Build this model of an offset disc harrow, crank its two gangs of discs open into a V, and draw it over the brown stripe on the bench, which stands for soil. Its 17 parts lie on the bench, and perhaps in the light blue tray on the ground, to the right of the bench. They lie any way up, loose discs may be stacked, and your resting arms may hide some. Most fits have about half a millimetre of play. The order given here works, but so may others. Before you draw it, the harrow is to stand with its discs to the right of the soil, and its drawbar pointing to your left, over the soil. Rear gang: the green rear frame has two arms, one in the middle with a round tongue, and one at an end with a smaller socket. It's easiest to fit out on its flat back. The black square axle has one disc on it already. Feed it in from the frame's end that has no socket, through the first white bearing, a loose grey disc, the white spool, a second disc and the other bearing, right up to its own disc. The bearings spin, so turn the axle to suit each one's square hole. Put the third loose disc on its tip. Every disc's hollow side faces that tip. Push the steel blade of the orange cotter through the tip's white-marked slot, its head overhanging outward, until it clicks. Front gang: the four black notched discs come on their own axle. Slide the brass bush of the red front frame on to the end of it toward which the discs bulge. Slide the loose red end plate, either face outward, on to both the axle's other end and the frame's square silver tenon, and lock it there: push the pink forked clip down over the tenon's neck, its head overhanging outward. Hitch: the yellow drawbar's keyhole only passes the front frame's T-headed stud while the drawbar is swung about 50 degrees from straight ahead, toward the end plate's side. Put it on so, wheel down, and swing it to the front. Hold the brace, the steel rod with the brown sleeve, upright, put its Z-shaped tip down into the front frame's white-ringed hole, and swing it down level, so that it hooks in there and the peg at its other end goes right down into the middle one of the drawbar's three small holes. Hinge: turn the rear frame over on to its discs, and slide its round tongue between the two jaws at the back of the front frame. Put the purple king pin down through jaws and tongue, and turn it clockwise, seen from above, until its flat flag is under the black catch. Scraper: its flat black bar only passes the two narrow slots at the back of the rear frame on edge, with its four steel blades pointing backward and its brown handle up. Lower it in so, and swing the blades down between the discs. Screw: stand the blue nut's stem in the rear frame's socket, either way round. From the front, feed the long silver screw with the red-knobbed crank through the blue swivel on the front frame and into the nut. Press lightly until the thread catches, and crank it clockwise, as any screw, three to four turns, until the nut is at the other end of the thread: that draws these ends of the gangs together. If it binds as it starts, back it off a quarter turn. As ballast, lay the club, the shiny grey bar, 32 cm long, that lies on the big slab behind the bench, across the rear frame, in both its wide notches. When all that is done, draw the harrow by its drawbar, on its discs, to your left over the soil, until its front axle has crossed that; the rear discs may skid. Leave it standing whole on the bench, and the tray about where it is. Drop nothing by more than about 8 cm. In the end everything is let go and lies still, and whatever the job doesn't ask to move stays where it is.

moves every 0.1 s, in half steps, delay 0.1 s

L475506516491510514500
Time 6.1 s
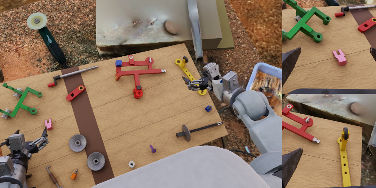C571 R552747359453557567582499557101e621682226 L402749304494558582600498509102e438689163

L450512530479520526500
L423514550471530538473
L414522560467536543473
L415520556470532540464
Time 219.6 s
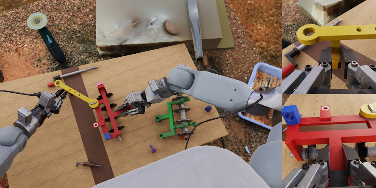C571 R477758313419550470465499594018e607679295 L428761346545544578586503449012e387659228

L499504497
L498504499
hold
hold
hold
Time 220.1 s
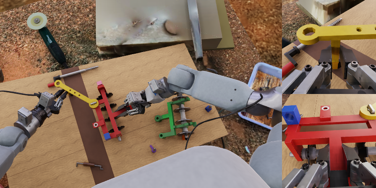C571 R477758313419550470465499594018e607679295 L428761346545544578586503449012e387659226

hold
L491502484500484500490
L482502468501468498490
L483502453499462497490
L484500451498462499490
L488500451498462499490
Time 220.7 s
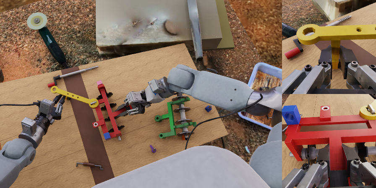C571 R477758313418550470465499594018e607679295 L424762339524544587596503472012e386659220

L491500450498462499490
L496500449498462499490
L497500450498462499490e509518465
L502500449499462497490e512526468
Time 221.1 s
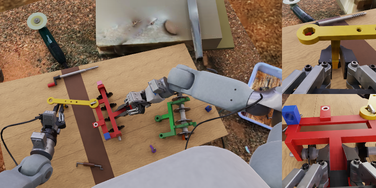C571 R477758313418550470465499594018e607679295 L422762330499544590600504499012e386660213

L504500450499462497490
L507500452498462499490
L509500452498462499490
L512502456499466497490
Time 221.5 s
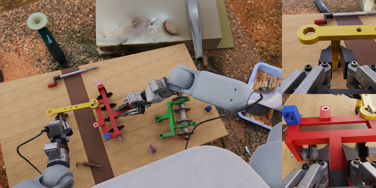C571 R477758313419550470465499594018e607679295 L423762321478544587597503523012e389666210

L513502464499470497490
L513500471500476500490e528538487
L508500484500488500490e519526484
L507502486498490499490
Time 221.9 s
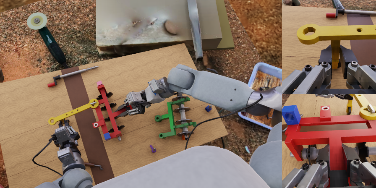C571 R477758313419550470465499594018e607679295 L424762314462544581591503541012e394673210

L507500486498488499490
L509500486498486499490
L507500486500488500490
L507500486500488500490
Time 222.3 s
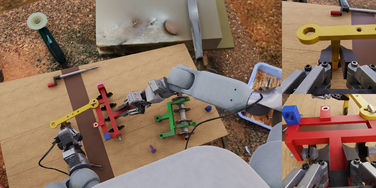C571 R477758313418550470465499594018e607679295 L426762312456545578587503548012e397677209

L507502486501488498490e523526483
L505500491501492498490e518520479
L501500496
hold
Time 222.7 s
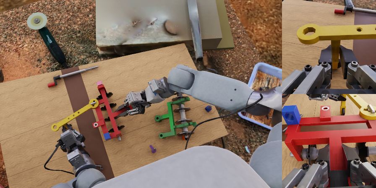C571 R477758313418550470465499594018e607679295 L427762310451545575584502554012e400680207

hold
hold
L500500500498500499514
L500500500498500499511
L500500500500500500509
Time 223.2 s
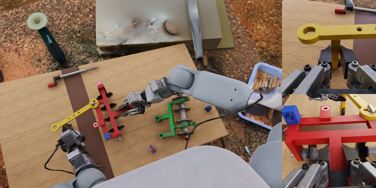C571 R477758313418550470465499594018e607679295 L427762310451546574584502554021e400680207

hold
hold
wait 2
L507490488
L516482474
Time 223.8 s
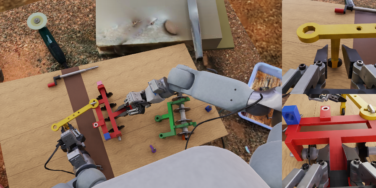C571 R477758313418550470465499594018e607679295 L427761309451545575584503554022e400680206

L526482459495496496500
L528482455493494491500e509504459
L529490451484482475519e510504455
L523502445475468459519
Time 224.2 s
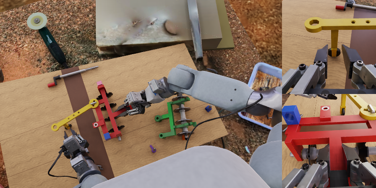C571 R477758313418550470465499594018e607679295 L432760299450555567580500560027e400680202

L528494448475462448529
L529494447474462445519
L529492445479462443512e489478460
L527492444486462441500e486468446
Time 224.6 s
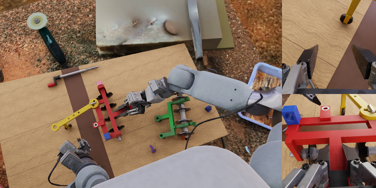C571 R477758313418550470465499594018e607679295 L438762286463584540558487581055e399676195

L528496438490462441500
L524496441493464444500
L520496448498470454500
L513498454501476464500
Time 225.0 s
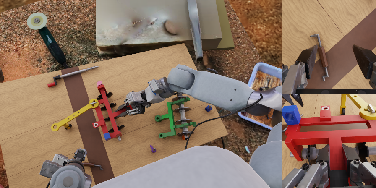C571 R477758313418550470465499594018e607679295 L444763274489595529530476592056e395668185

L511500464502484473500
L505498474503488482500e498464461
L502498488503494493500e503486475
L500498496
